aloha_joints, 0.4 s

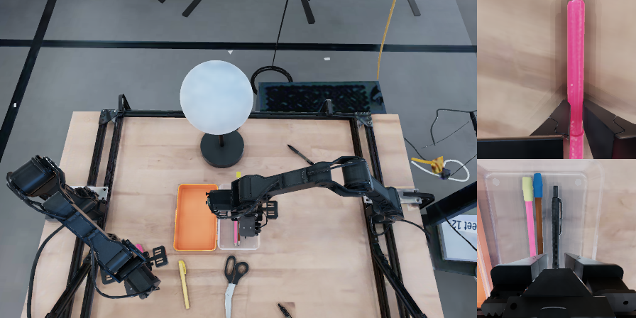R joints 2 129 96 -57 0 -88, -14 -30 30, 0 0 -100, 1 -100 0, 20. L joints -44 96 44 -38 0 29, -169 283 13, 1 0 -100, -31 95 0, 9. Camera -295 6 1051, 42 -1 -91, 1 -100 1
[-0.772, 1.673, 0.767, -0.662, 0.001, 0.505, 0.12, 0.029, 2.246, 1.673, -0.998, -0.005, -1.533, 0.26]

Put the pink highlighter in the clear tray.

[-0.760, 1.647, 0.786, -0.705, 0.001, 0.517, 0.00, 0.040, 2.168, 1.687, -1.079, -0.005, -1.531, 0.48]
